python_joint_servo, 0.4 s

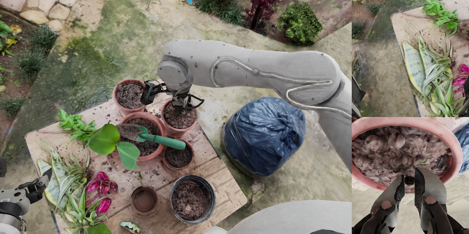R joints 12 -85 -42 -49 25 -9 76, 481 -143 131, -17 -18 -97, 73 -68 0, 11. L joints 84 -85 -118 -117 60 -35 -69, 452 345 229, 79 -23 -58, -27 -96 1, 121. Camera 191 177 890, 32 -33 -89, -47 -87 15
right.servo_j([0.204, -1.490, -0.736, -0.863, 0.445, -0.149, 1.334])
right.gripper.move(0.011)
left.servo_j([1.462, -1.486, -2.053, -2.048, 1.048, -0.610, -1.212])
left.gripper.move(0.121)

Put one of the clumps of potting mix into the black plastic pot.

right.servo_j([0.268, -1.476, -0.743, -0.906, 0.484, -0.144, 1.354])
right.gripper.move(0.003)
